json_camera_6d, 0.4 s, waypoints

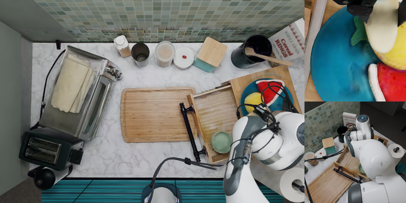R 472 60 849, 22 -7 97, -52 -85 6, 38. Camera 1071, -1 -4 -100
{"arm": {"position": [0.472, 0.060, 0.849], "rotation": [-0.828, 0.517, 0.218, -0.518, -0.854, 0.057], "gripper": 0.038}}

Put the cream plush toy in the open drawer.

{"arm": {"position": [0.378, 0.096, 0.851], "rotation": [-0.867, 0.429, 0.251, -0.434, -0.900, 0.039], "gripper": 0.000}}
